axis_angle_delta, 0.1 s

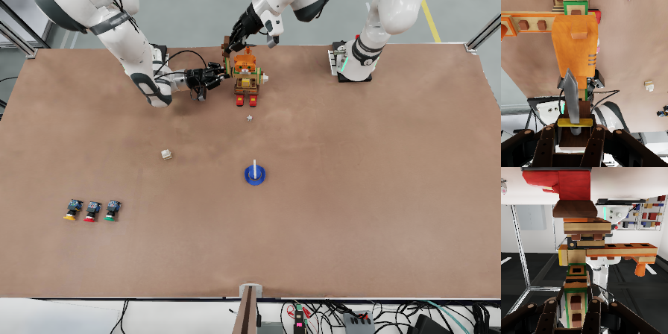R 125 -91 154, 2 98 22, -100 2 -2, 31. L 123 -68 290, 0 -67 -74, 100 -3 3, 39. Camera 826 28 928, -33 -2 -94, 0 100 -2

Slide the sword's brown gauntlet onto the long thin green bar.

right position: 0.0 -0.1 -0.2; rotation: -0.98 -0.21 0.00 0.3; gripper: 0.0
left position: 0.0 -0.2 -1.2; rotation: 0.98 0.17 -0.08 0.7; gripper: 0.0
